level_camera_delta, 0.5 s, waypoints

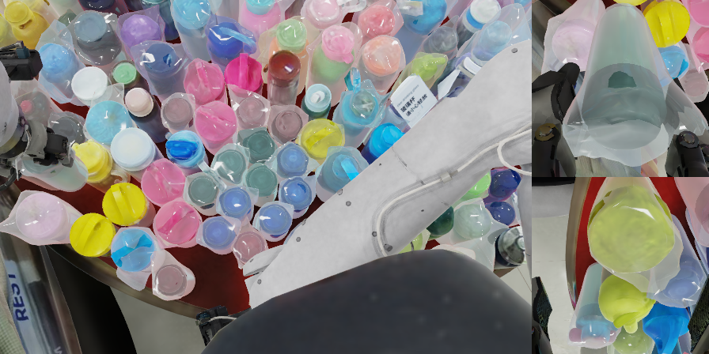R 23 861 -1, 0 100 -1, -37 0 93, 103. L -304 739 185, 0 100 0, 100 0 3, 55. Camera 1049, 0 98 21, 100 0 0

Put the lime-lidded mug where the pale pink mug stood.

R496559502501479500501 L500500500500500500460
